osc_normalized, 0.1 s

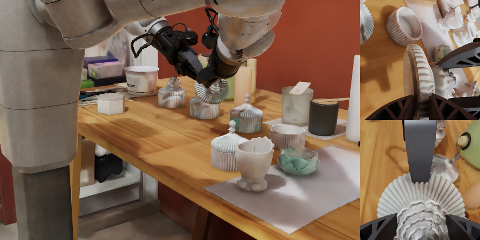R 412 -64 151, 31 76 -57, 91 -7 41, 42. L 411 -10 157, 19 -82 -54, -37 -57 74, 18. Camera -332 -934 377, 57 78 -27, 81 -59 1

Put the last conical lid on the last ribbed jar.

[0.000, 0.000, 0.000, 0.000, 0.000, 0.000, 1.00, 0.005, 0.002, 0.002, 0.000, -0.002, 0.005, 0.13]
